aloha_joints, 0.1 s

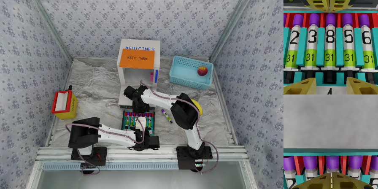R joints 53 117 89 -61 2 55, 241 4 63, 4 0 -100, -5 -100 0, 0. L joints -89 100 56 -40 -45 -82, 134 7 70, 70 -3 -71, -4 -100 0, 29. Camera -161 -1 978, 50 0 -86, -1 -100 0
[-1.550, 1.752, 0.981, -0.695, -0.778, -1.430, 0.31, 0.919, 2.043, 1.561, -1.062, 0.027, 0.965, 0.00]

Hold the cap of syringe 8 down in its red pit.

[-1.555, 1.766, 0.952, -0.643, -0.776, -1.428, 0.30, 0.918, 2.046, 1.533, -1.026, 0.028, 0.971, 0.00]
